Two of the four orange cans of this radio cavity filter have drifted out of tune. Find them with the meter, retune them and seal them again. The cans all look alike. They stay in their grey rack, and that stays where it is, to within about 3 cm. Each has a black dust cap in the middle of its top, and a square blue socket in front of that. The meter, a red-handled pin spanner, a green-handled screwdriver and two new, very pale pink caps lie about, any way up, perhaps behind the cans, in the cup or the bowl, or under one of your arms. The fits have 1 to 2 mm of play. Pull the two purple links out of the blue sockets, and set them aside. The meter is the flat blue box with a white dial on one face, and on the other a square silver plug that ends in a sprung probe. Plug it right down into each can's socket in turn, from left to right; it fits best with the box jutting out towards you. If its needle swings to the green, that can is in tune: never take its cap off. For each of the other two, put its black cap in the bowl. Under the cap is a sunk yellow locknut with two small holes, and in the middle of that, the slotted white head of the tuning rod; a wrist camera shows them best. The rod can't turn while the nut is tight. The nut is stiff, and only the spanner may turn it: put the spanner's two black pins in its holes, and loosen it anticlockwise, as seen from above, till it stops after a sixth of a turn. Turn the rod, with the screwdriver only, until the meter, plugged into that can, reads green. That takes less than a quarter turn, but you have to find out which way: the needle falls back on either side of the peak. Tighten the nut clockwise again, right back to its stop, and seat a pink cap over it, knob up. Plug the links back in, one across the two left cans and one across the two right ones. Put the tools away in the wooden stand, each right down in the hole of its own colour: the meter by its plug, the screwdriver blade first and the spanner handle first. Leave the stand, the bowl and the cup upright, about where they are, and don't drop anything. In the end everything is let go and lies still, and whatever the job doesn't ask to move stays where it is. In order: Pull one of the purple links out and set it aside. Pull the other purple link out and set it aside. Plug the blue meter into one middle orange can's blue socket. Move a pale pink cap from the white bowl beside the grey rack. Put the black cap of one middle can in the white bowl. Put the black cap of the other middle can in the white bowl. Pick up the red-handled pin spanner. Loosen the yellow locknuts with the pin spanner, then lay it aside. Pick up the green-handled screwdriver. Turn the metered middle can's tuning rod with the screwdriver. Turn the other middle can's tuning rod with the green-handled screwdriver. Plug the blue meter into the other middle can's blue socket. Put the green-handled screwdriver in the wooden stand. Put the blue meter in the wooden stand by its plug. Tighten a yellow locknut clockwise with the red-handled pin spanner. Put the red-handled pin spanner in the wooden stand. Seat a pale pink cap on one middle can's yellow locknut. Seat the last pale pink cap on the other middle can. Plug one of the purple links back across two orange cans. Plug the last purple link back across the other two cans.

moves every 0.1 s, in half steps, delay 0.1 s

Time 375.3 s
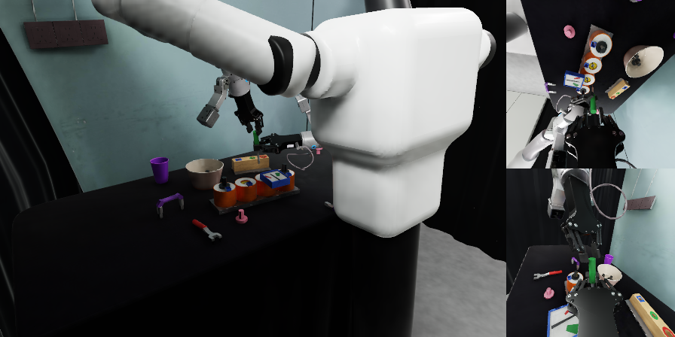C522 R502585503401509491489480597015e638542500 L505573500526589538424494565030e454487409

L505514503
L504512502
L503510504
L502510505
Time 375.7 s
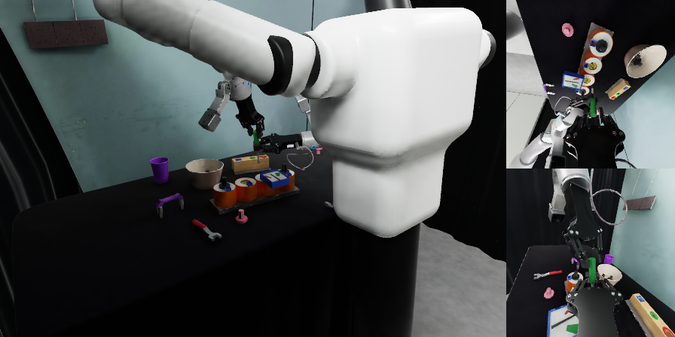C522 R502585503401509491489480597015e638542500 L506575501525589539424493565030e454488410

L503508504
hold
L500500500500500500469
L500500500501500498469
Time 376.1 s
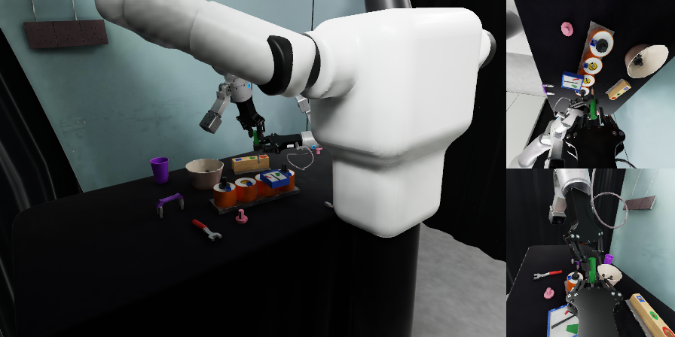C522 R502585503401509491489480597015e638542500 L506577501525589539424493565024e454489411

L500500500501500498482
L501500498500500500486
L501500498500500500486
L500498500500500500486
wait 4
R500500500498500499517
R500500500498500499517
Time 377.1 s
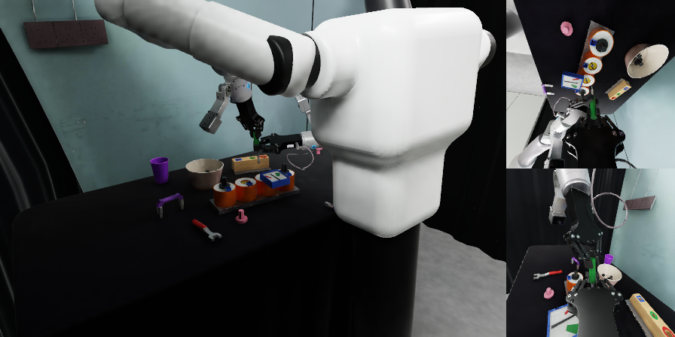C522 R502585503401509491490480598015e638542500 L506577501526589539424493565015e454489411

R500500500500500500514
hold
hold
hold
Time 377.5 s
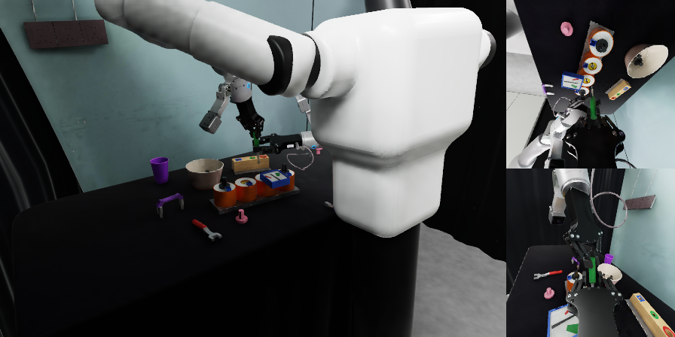C522 R502585503401509491490481598030e639542500 L506577501526589539424493565015e454489411

hold
R517498502
R532496503
R554500512
R568500517
R548504516
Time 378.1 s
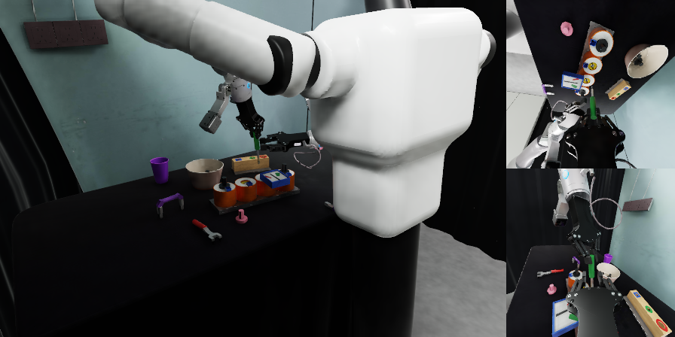C522 R509583504401508491489480597030e643539499 L506577501526589539424493565015e454489411

R545506523 L505504503495498502490
R554506530 L512506506491496504490
R563512543 L514506512490496506490
R564512542 L519510512486494506490
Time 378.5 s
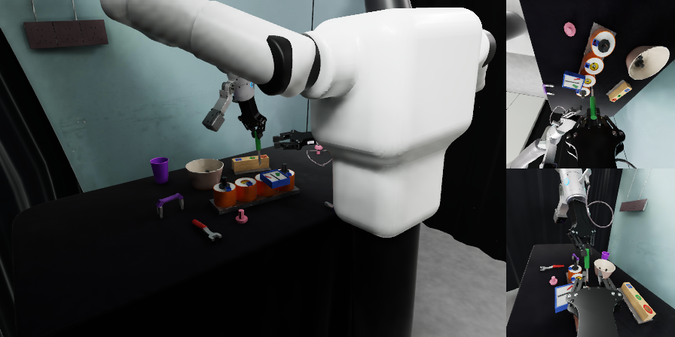C522 R521584510401508490489481598030e650535496 L508577502523591534423495564015e457488416

R564510542 L521514515482492509490
R564510542 L523514516482492509490
R559510539 L518518514488496505490
R551510533 L510522512494498504490e529490531
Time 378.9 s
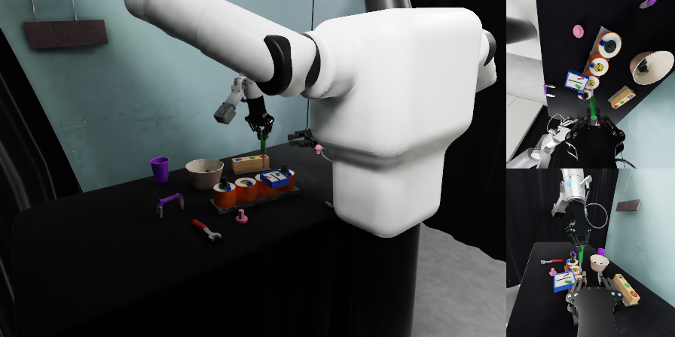C522 R532585516401508490489481598030e654532495 L512579504517595525420499560015e463487424

R542508528 L504522505494498504490e526486524
R534506522 L500516504
R528506519 L500514504496498503490
R520506513 L501512503
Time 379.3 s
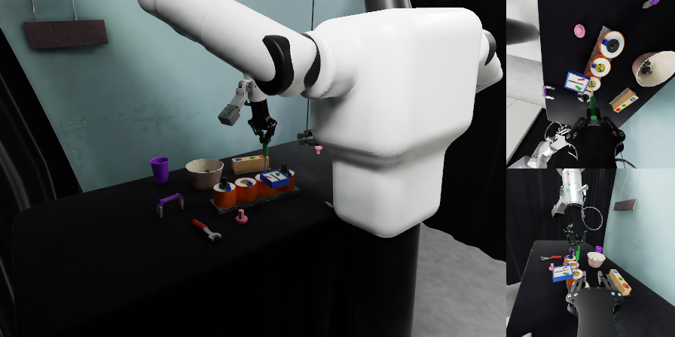C522 R539585521401508491489481598030e657530493 L513583505516596522420500559015e467486429

R517506511 L499512502
R516504508 L497512501e512488506
R515504510 L499512502e514486507
R515504510 L496510503
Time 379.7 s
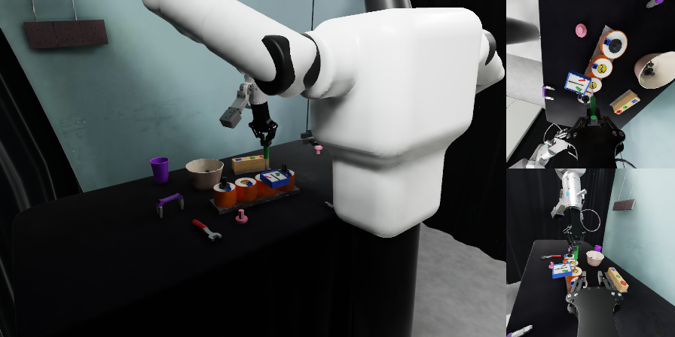C522 R543586523401509491489481598030e657529493 L514585505515597521419500559015e468485430

R515504510 L496510503
R514504507 L497510501
R509504505 L499508502
R505504503 L499504502
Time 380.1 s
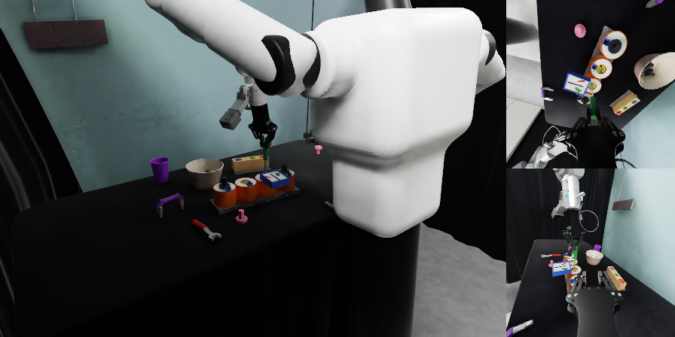C522 R545586524401509491489481598030e658529493 L514586505515597521419500559015e469485431

R504502502
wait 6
L500504500
L500506500
L500508500
L500510500
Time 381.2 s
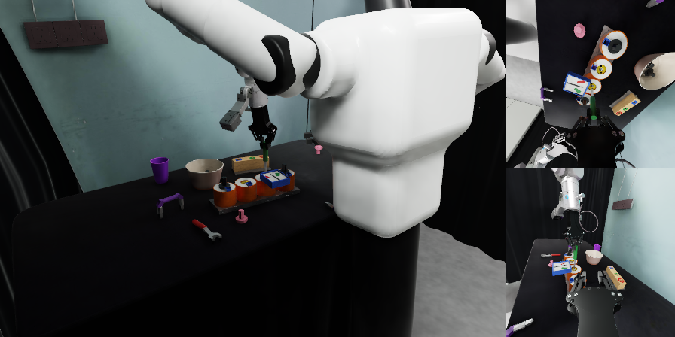C522 R545586525401509491489481598030e658529493 L513587505515597521419500559015e469486431

L500512500
L500514500
L500512500
L501508498
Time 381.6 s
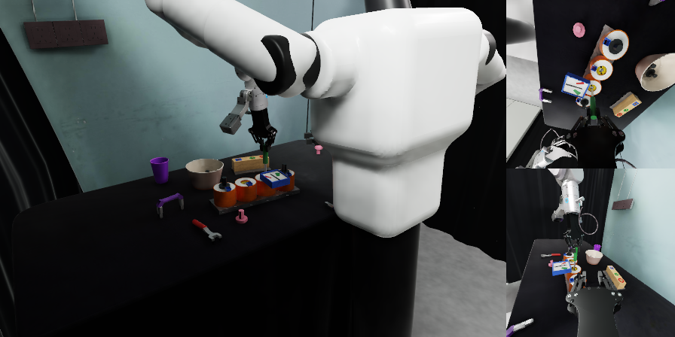C522 R545586525401509491489481598030e658529493 L513590505515597521419500559015e469487432

hold
hold
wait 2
L500500500498492499490
L500500500498482499490
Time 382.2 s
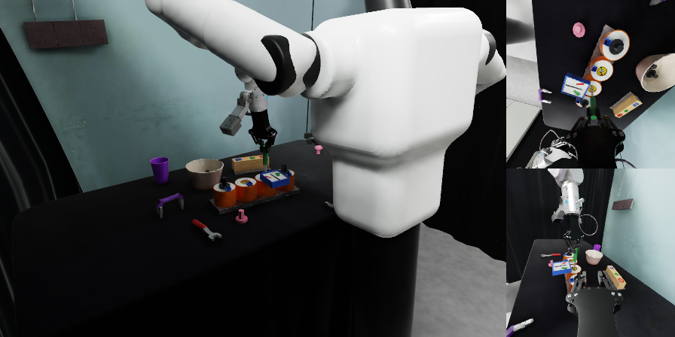C522 R545586525401509491489481598030e658529493 L513590505515597521418500558015e469487432

L500500500500474500490
L501498498500468500490
L501498498500466500490
L501498498500468500490
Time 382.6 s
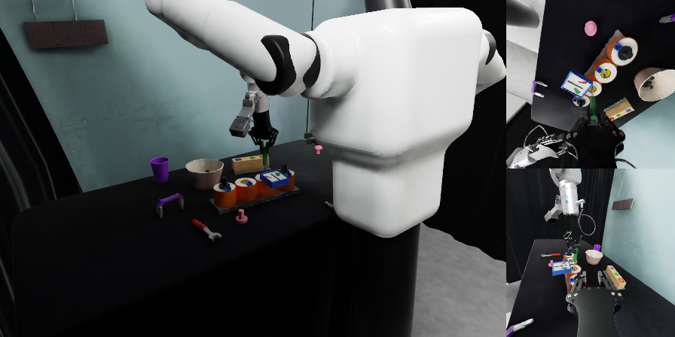C522 R545586525401509491489481598030e658529493 L513590506510597523408500539015e469488432

L503498499500468500490
L500498500500466500490
L500498500500466500490
L503498499502468501490
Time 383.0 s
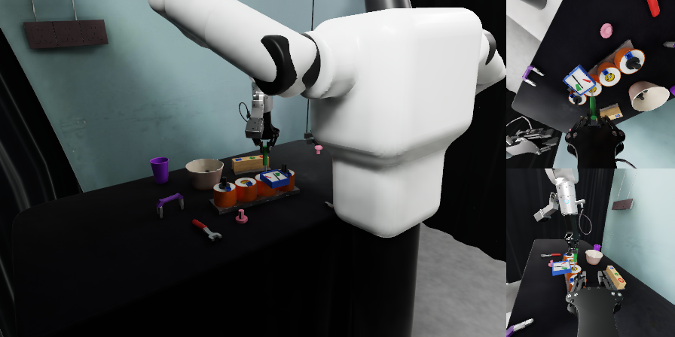C522 R545586525401509491489481598030e658529493 L513590506504597525401501514015e470486433

L503498499501468503490
L502498501500466500490e501510507
L502498501500476500490e496516503
L502498501500484500490
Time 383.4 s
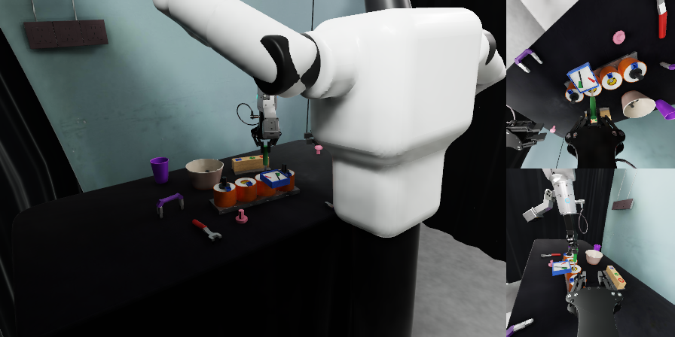C522 R545586525401509491489481598030e658529493 L513590505497597525401500490015e472486434

L500498500500492500490
hold
hold
hold
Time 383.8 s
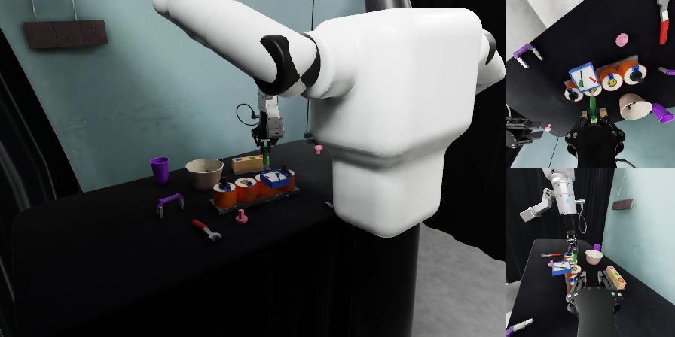C522 R545586525401509491489481598030e658529493 L513590505496597525401500484015e472487434

L500498500500488500490
L500498500500478500490
L502500501500486500490
hold
hold
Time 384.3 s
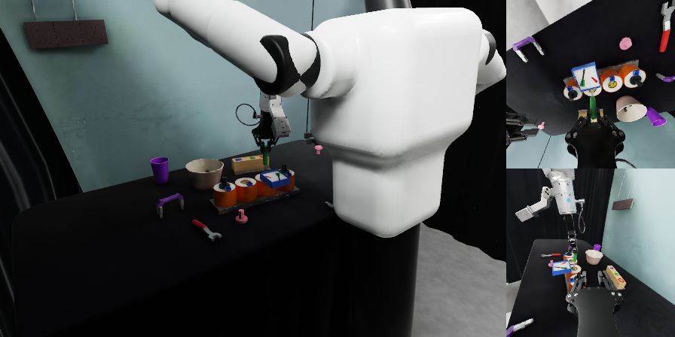C522 R545586525401509491489481598030e658529493 L513590505493597524403500474015e472487435

hold
R493504492514500494540 L502500501500510500490
R486506484528498485540 L502500501500518500490
R480498478531498482529 L500494500501520498490
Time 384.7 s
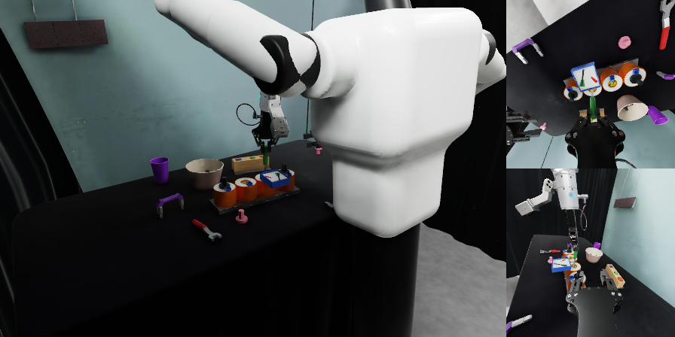C522 R544588523402516492487472595062e659527492 L513590506494597525402499481015e472487435

R480494481533498483510 L500488500501518498490
R481494479533494483500 L501468498500508500490
R480494481533494483500 L501452498
R480494483532494485500 L487438495e481480470
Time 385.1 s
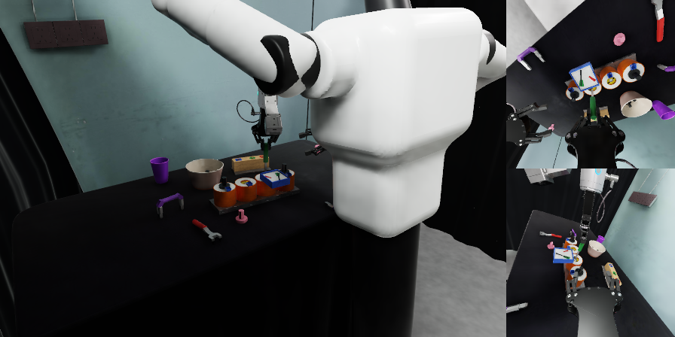C522 R541590519405532495479452585071e661524491 L513585505497597525401500488015e470485432

R480494481530492486500 L473434486e472478459
R486494488519494489500 L479452489
R485492490516496490500 L467466481
R488498489522494489500 L450474466
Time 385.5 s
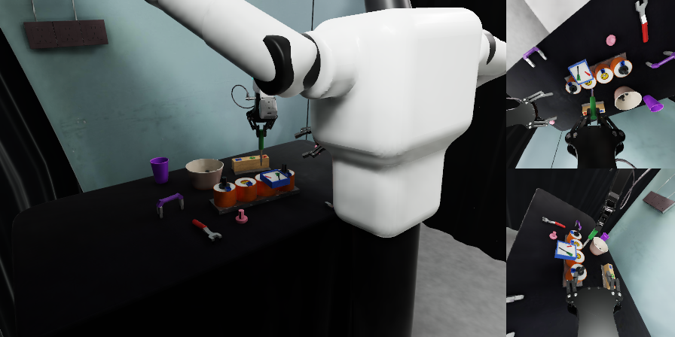C522 R539590516409541497471442577071e662522491 L509576503497597525401500488015e467482426

R485494486522492489500 L439474465
R486494488522492489500 L440484463
R483494485522492489500 L439492460
R483496485520492488500 L439496460
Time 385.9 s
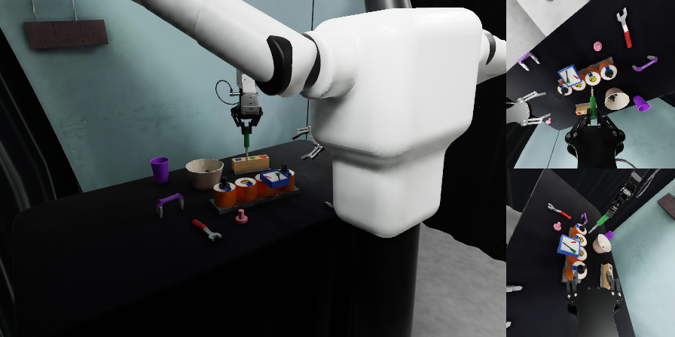C522 R537591514414552500460434564071e662521491 L496572495496597525401499488015e460481414

R482496482520490488500 L441502461
R483496485520488488500 L441510461e463528441
R481494484517488488500 L442516459e466534440
R482494486518490487500 L447526459
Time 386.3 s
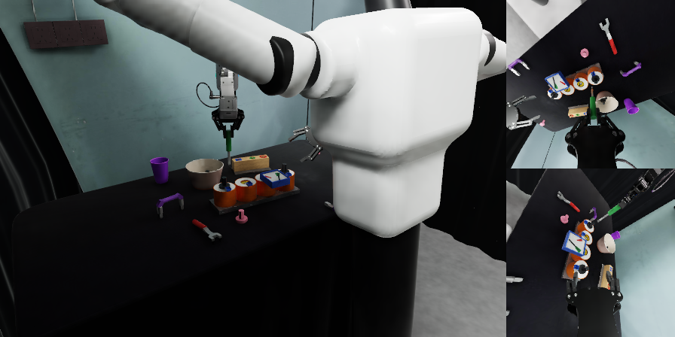C522 R535592511420561502449431552071e660521493 L483574488496597526401499488015e453484403

R481496484520488488500 L450532461
R482496482520486488500 L450536461
R484496483518488487500 L452542462
R482496482518488487500 L454546463
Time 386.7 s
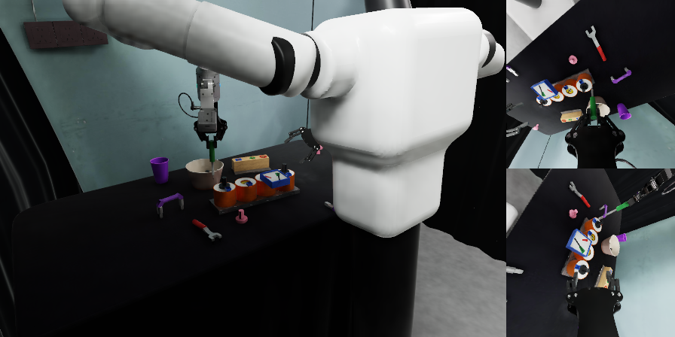C522 R533593509428569505438432538071e656522495 L472580481496596526401499488015e449491393

R482496482516486486500 L458548463
R480498481520484483500 L468544470
R479498480523480480500 L476538477
R475498474523478478500 L487522486
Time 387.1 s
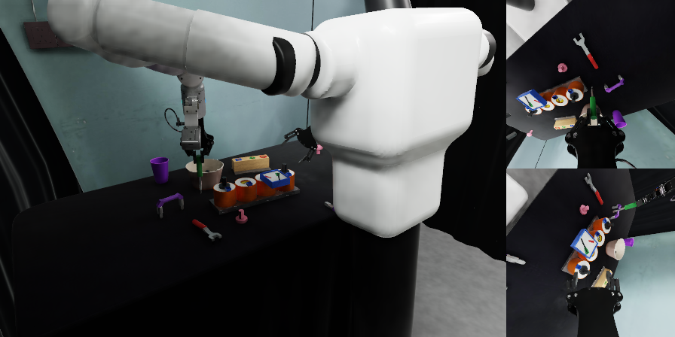C522 R531594506436576508427436524071e651523499 L465588476496596526401499489015e447496388

R476498477523478478500e445514528 L495508493
R475498474523476478500e441514528
R475498474520478479500
R476498477518476478500
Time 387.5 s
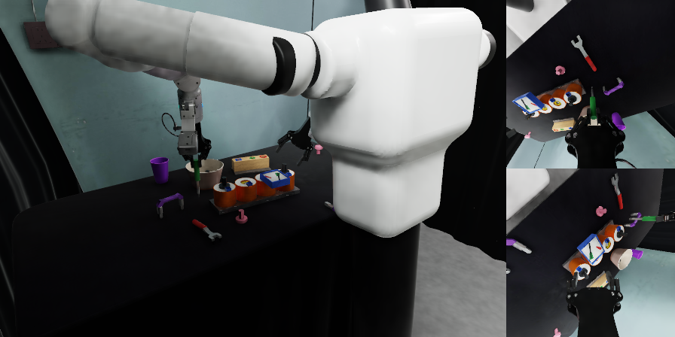C522 R528595502449585512414449502071e640525505 L464590475496597526401499488015e446497387

R477498479519476476500
R476498481517476475500
R475498478516474477500
R476498481516474477500
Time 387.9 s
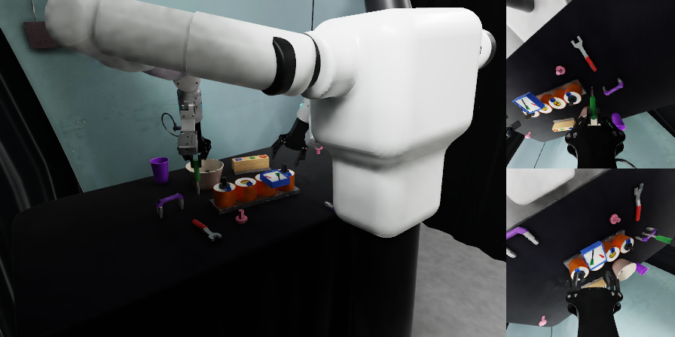C522 R525596497466593516407469479071e623522510 L464590475497597525401500488015e446497387

R479500480515474474500e410452513
R479500480514474473500e406442508
R480498486514472473500
R479508489511476479500
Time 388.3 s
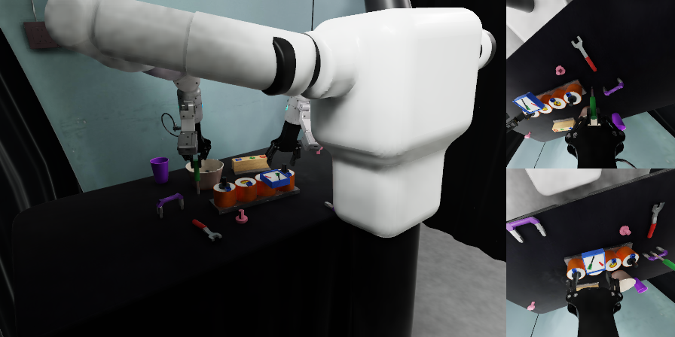C522 R522597494480596519408488462071e608516512 L464590475497597525401500488015e446497387

R479516492509482482500e429462491
R488516494506488488500e445456490
R488508505506492496500
R495512506
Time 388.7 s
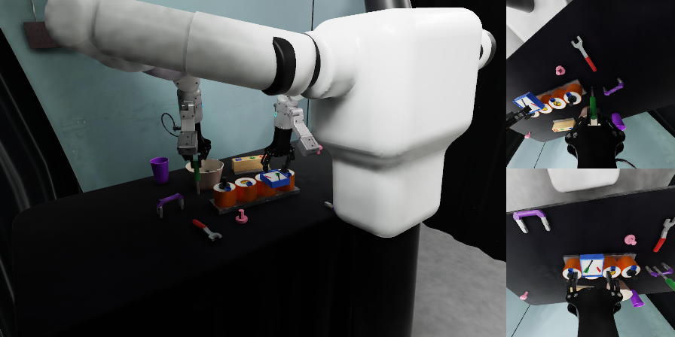C522 R519600492489597522412500452071e596510510 L464590475497597525401500488015e446497387

R495512504e483472494
R496514500e477464493
R495508509
R496510507
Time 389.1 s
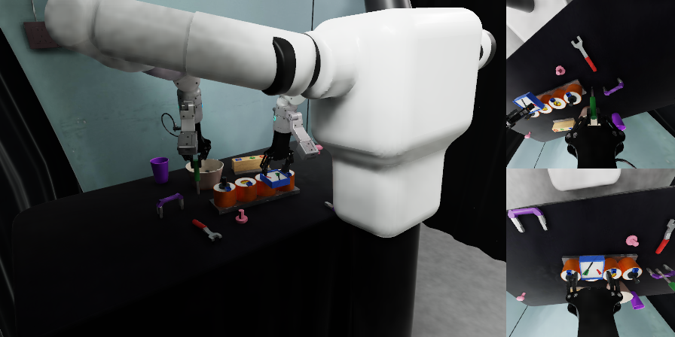C522 R519603493488597522413500451071e593506509 L464590475497597525401500488015e446497387

R496506503e487486495
R496502498e488484496
R497498501
hold
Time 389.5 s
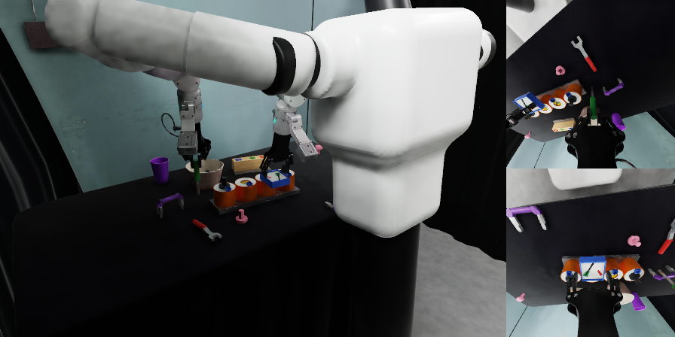C522 R519604493489597522413501451071e592505509 L464590475497597525401500488015e446497387

R496498498
R496498498
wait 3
R496510503
R495520504
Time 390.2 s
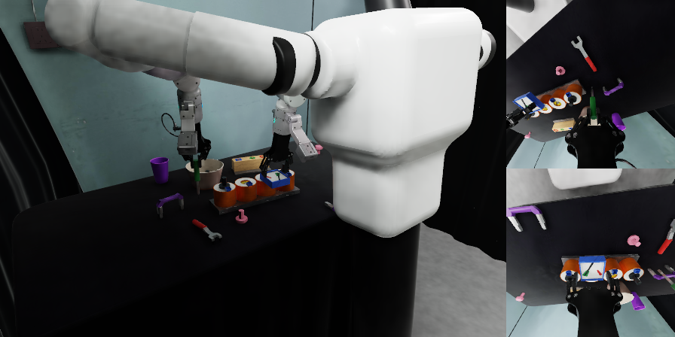C522 R518604493488597522413500451071e591504509 L464590475497597525401500488015e446497387

R500524504
R501520503e481490493
R500518504e479484492
R500512509504500497500
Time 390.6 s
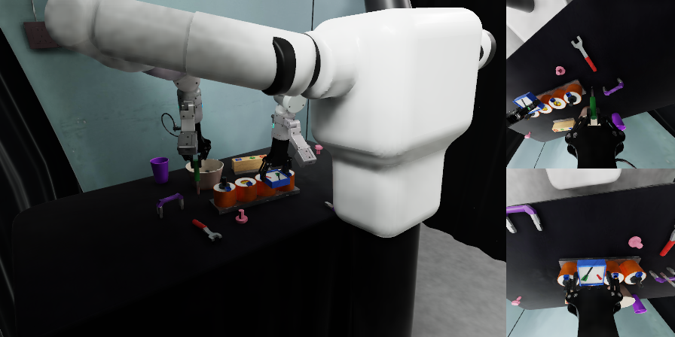C522 R518608494488597522413500451071e590505508 L464590475497597525401500488015e446497387

R501514507
R498514504
R501512503
R502506501
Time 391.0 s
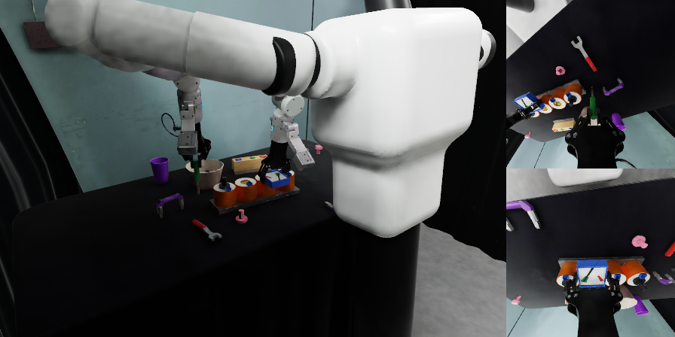C522 R517610495489597523413501451071e588504507 L464590475497597525401500488015e446497387

hold
R500502500500500500460
R500502500500500500460
R503502499500500500460
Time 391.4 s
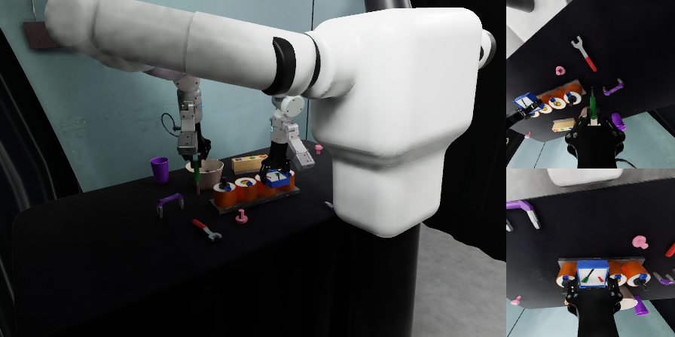C522 R517611495489597523413501451064e587504507 L464590475497597525401500488015e446497387

R501502498500500500460
R500502500500500500460
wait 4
R501494498
R501486498
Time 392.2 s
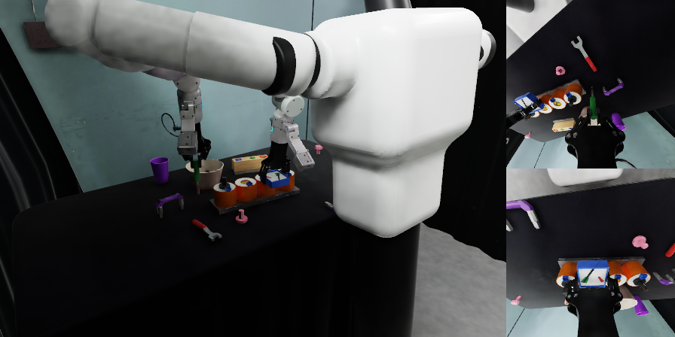C522 R517611495489597523413501451064e588504507 L464590475497597525401500488015e446497387

R500464500
R500446500
R500436500
R500432500e511444492
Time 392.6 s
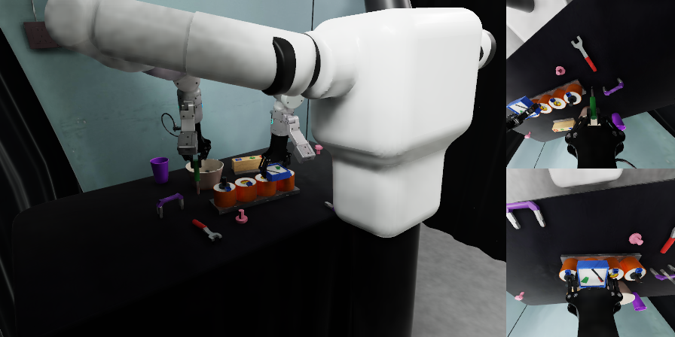C522 R518604495489597523413502451064e589501507 L464590475497597525401500488015e446497387

R471450490e480454483
R447470480500500500490
R453486478
R460494482498498499490
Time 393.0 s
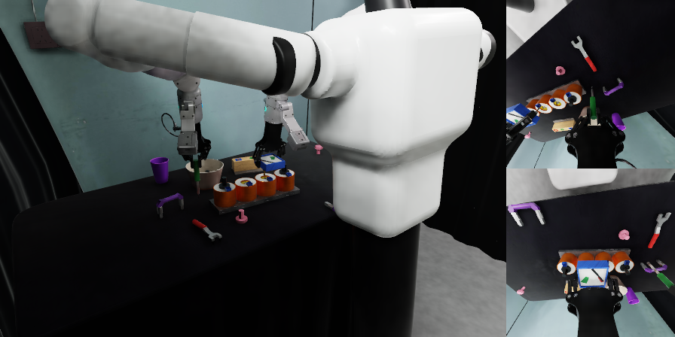C522 R512596492489597522413501451064e585494505 L464590475497597525401500488015e446497387

R464500482e461492480
R464500482e462490478
R471498487500500500490
R478498491
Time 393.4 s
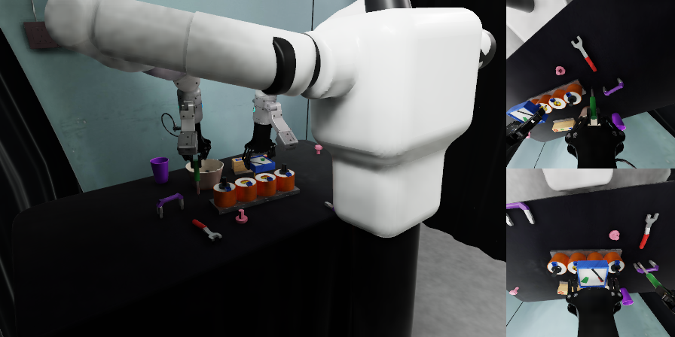C522 R505596488490597521413501451064e578494501 L464590475497597525401500488015e446497387

R482500491
R487500491
R492506494
R496510498
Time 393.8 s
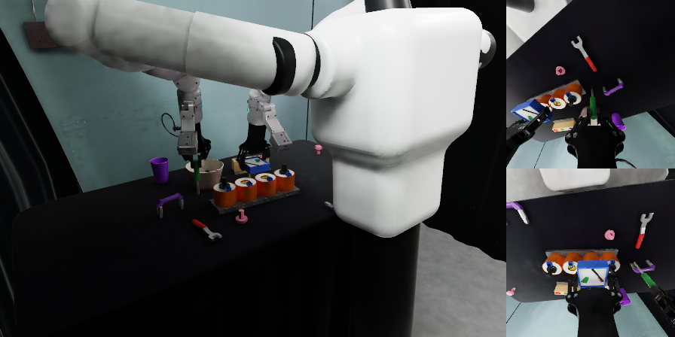C522 R501596487490597520413501451064e575495500 L464590475497597525401500488015e446497387

R498514499
R498512499
R501506498e496494495
R500500500
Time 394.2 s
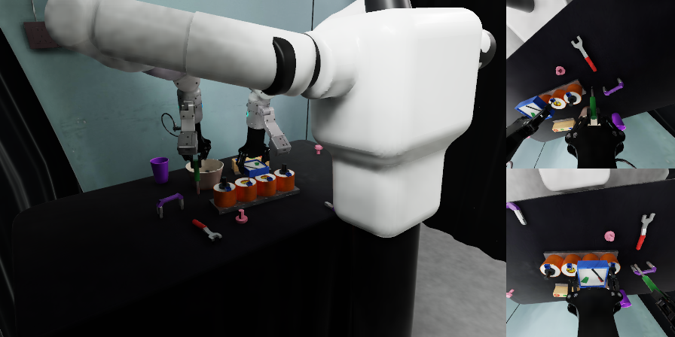C522 R501599486490597520413501451064e574496499 L464590475497597525401500488015e446497387

R499496502
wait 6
R502502501
R502506501
R502512501
R502518501
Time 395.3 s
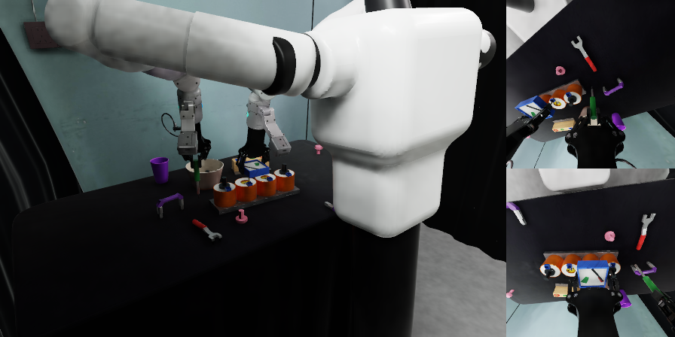C522 R501599487490597520413501451064e573496499 L464590475497597525401500488015e446497387

R500524500
R500530500
R500532500
R503530499
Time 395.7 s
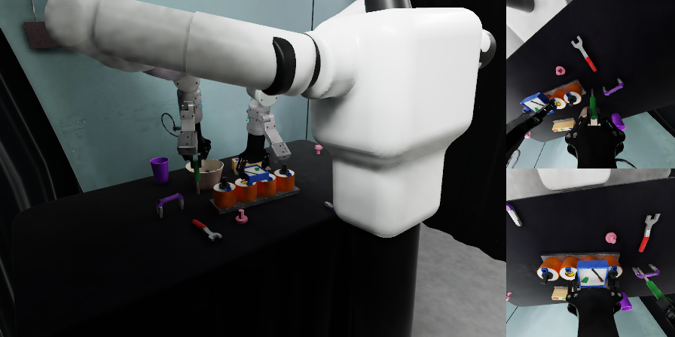C522 R501603487490597521413501451064e572498499 L464590475497597525401500488015e446497387

R502520501
R500516500
R500516500e500526504
R500518500e502528505
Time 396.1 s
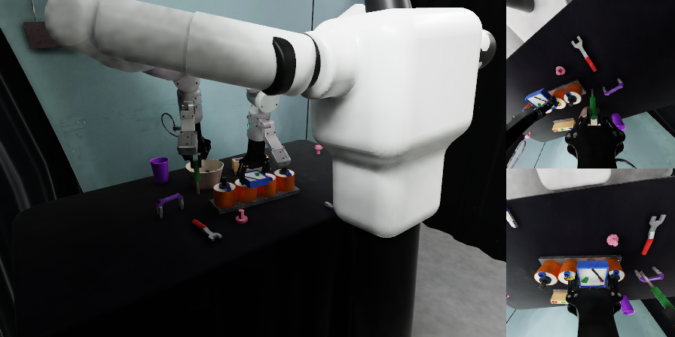C522 R501607486490597521413501451064e572500499 L464590475497597525401500488015e446497387

R500516500
R500514500
R500514500
R500510500
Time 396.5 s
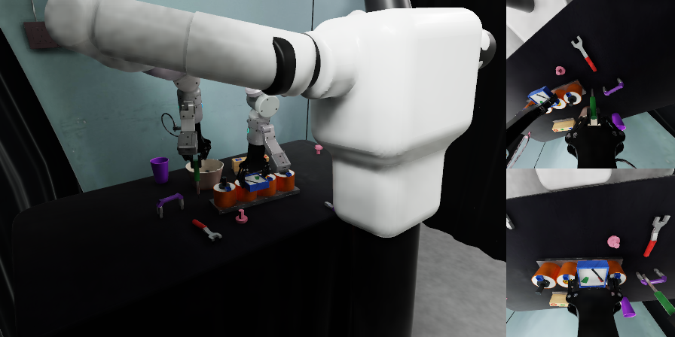C522 R501610486490597520413501451064e572504500 L464590475497597525401500488015e446497387

R500504500
hold
hold
R500502500501498498514
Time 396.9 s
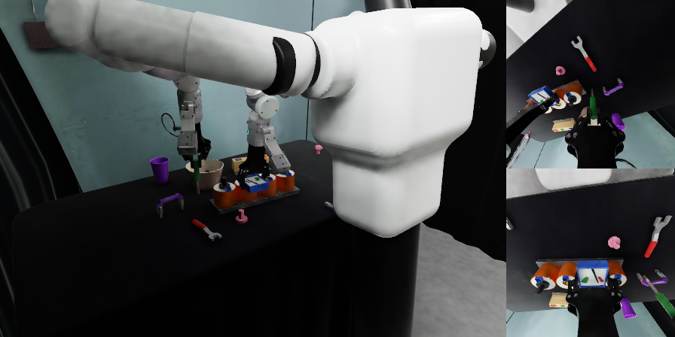C522 R501611486490597520413501451064e571504499 L464590475497597525401500488015e446497387

R500502500501498498509
R500502500500500500507
hold
hold
